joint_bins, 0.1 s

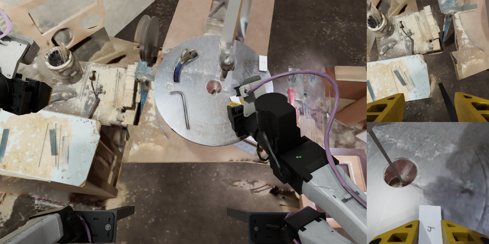R joints 28 67 34 -8 5 5, 304 -137 14, 71 27 -65, 36 -93 -1, 19. L joints 13 79 85 -76 12 29, 288 310 135, 39 -13 -91, -31 -95 0, 48. Camera 81 7 627, 27 -1 -96, 1 -100 1

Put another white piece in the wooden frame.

125 122 129 121 126 126 0 128 128 128 128 128 128 131
